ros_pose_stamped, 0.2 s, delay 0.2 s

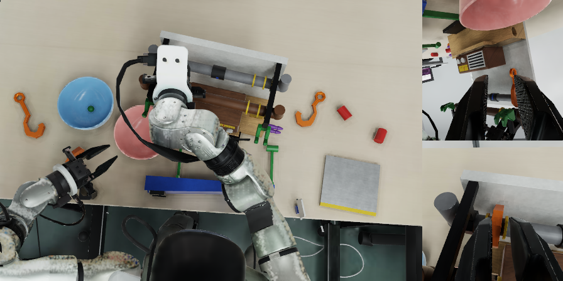R 394 101 262, 87 8 -49, 8 -100 -2, 15. L 232 230 143, 68 -58 -45, 71 68 20, 24. Camera 77 -5 940, 26 3 -97, 13 -99 0
right_pose: {position: {x: 0.3942, y: 0.1006, z: 0.2621}, orientation: {x: -0.864, y: -0.030, z: -0.502, w: 0.029}}
right_gripper: {position: 0.0154}
left_pose: {position: {x: 0.2322, y: 0.2304, z: 0.1430}, orientation: {x: 0.380, y: 0.762, z: -0.123, w: 0.510}}
left_gripper: {position: 0.0238}

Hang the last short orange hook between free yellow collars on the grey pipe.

right_pose: {position: {x: 0.4024, y: 0.0810, z: 0.2846}, orientation: {x: -0.849, y: -0.014, z: -0.526, w: 0.042}}
right_gripper: {position: 0.0185}
left_pose: {position: {x: 0.2321, y: 0.2303, z: 0.1430}, orientation: {x: 0.380, y: 0.761, z: -0.124, w: 0.510}}
left_gripper: {position: 0.0236}
